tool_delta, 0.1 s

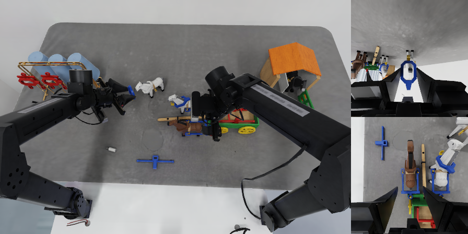R 82 626 273, -34 94 0, 1 0 100, 63. L -179 623 393, 65 60 47, -59 1 81, 38. Camera 717, -2 90 43, 100 2 0

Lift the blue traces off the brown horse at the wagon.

R500500500500500500501 L500505502499497500488
